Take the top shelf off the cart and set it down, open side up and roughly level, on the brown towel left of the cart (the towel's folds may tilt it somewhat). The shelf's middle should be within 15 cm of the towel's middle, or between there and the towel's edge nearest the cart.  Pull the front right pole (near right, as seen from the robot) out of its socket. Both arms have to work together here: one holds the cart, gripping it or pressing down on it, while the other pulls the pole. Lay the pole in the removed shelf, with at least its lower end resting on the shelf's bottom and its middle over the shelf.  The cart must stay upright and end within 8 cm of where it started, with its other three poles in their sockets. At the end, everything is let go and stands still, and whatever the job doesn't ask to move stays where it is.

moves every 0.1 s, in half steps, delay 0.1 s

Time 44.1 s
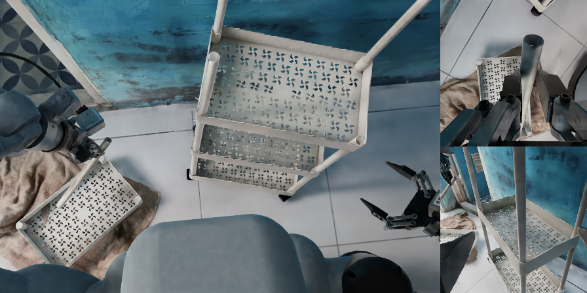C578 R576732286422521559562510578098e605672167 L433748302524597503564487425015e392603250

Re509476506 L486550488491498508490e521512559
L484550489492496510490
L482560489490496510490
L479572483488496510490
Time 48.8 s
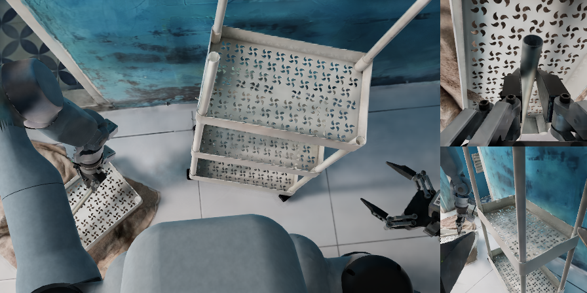C578 R576732286423521560562510578098e607669169 L407826288481591463582494444015e417667308

L504534497
L504540499504502499490
L500530500
L498524502
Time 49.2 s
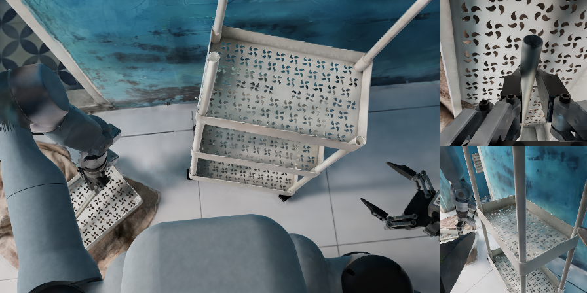C578 R576732286423521560562510578098e607669169 L408832287481591464582495443015e418673308

L499526506
L500526502
L500520502
L501516504
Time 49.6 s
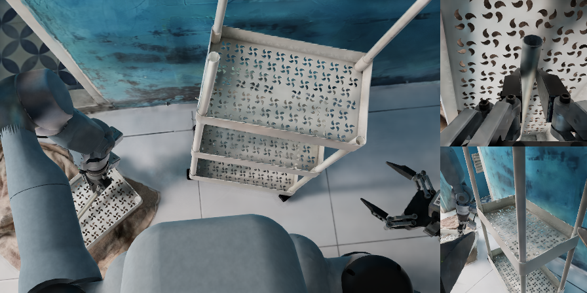C578 R576732286423521560562510578098e607669169 L408837287481591465582495443015e418677308

L501516506
L501516504
L500512502
L501510504
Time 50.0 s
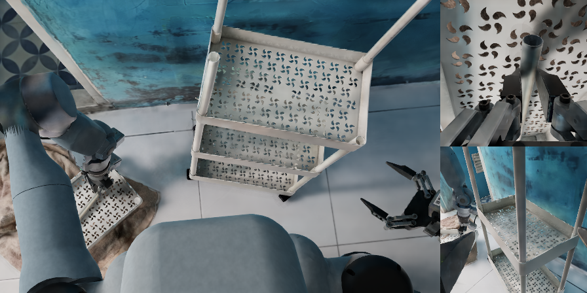C578 R576732286423521560562510578098e607669169 L408840287480591465582496443015e419680307

L499508504
L499506504
L501504504
L501502504
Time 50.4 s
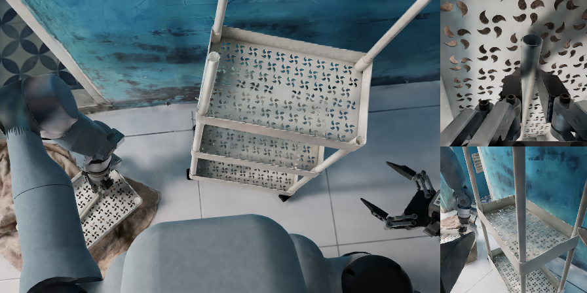C578 R576732286423521560562510578098e607669169 L408841287480591465582496443015e419681307

L501500504
L501500504
L501500504
L501500504
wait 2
L498500502502502500514
L498500502502502500509
L498500498500500502507
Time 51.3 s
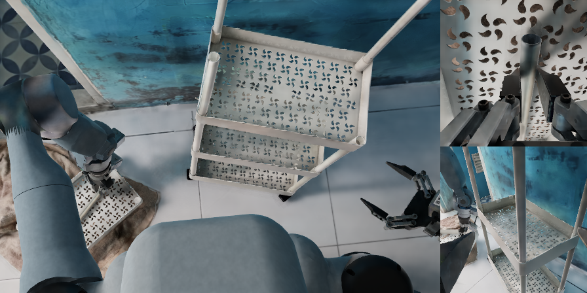C578 R576732286423521560562510578098e607669169 L408841287481592466582496443019e419681307

hold
hold
hold
L500496500500500500508
L502492502500500500508
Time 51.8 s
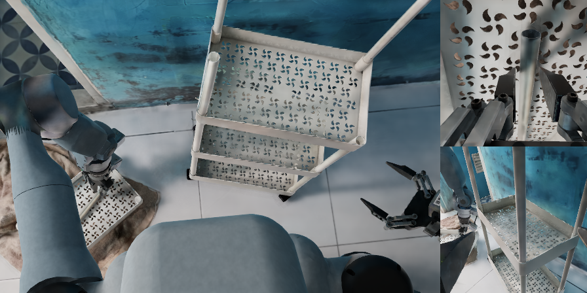C578 R576732286423521560562510578098e607669169 L408841287480592466582496443024e419680307

L506472511500500500506
L509452519
L505428519506500497514
L500414512509500492514
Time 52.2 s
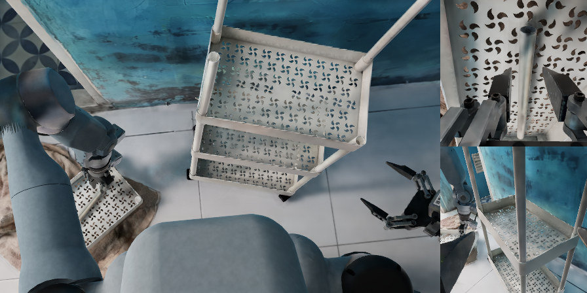C578 R576732286423521560562510578098e607669169 L409834290481592466582496443032e418674307

L490400500514500489533
L487392494518498487526e428376458
L485386486518498487540e421374441
L488388490518498487528
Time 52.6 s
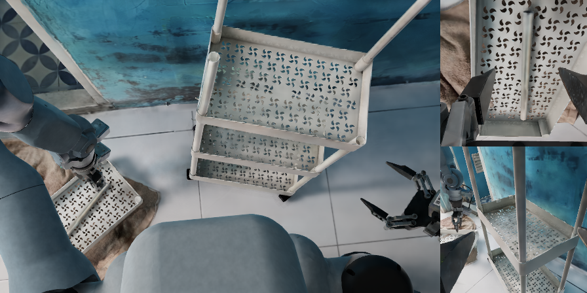C578 R576732286423521560562510578098e607669169 L407815291488597477581496442068e408652302

L492412491514498489529
L493436493509498492516
L497468494503498495509
L500488498e487490486
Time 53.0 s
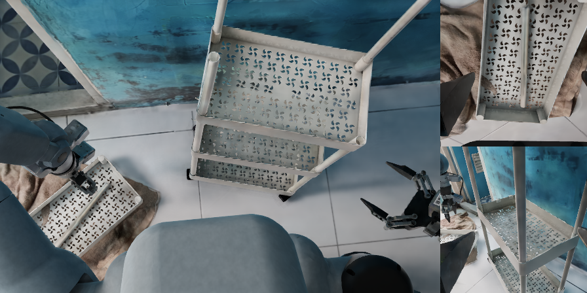C578 R576732286423521560562510578098e607669169 L406800290494599485581496442099e400636293

Le491500494
hold
hold
hold
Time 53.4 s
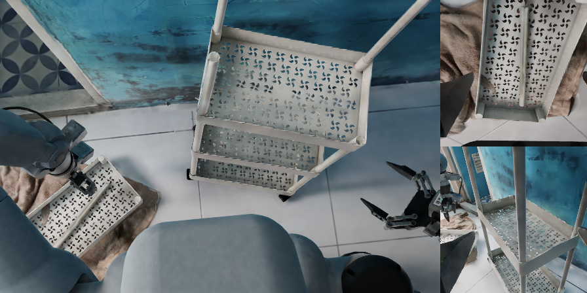C578 R576732286423521560562510578098e607669169 L406799290495599486582496443101e398634291

hold
hold
hold
hold
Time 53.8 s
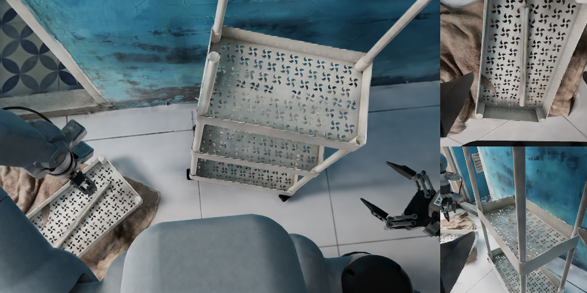C578 R576732286423521560562510578098e607669169 L405799290495599486582496443101e398634291

hold
hold
hold
hold
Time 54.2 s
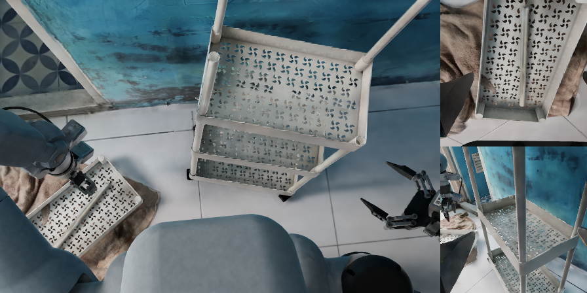C578 R576732286423521560562510578098e607669169 L405799290495599486582496443101e398634291

hold
hold
hold
hold
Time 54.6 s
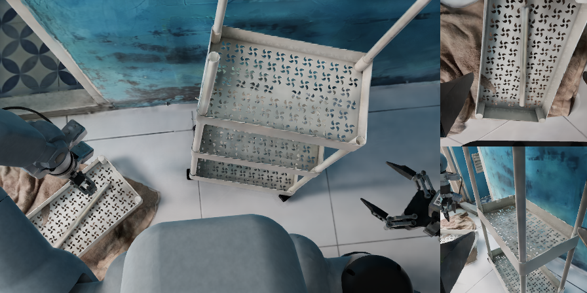C578 R576732286423521560562510578098e607669169 L405799290495599486582496443101e398634291

done
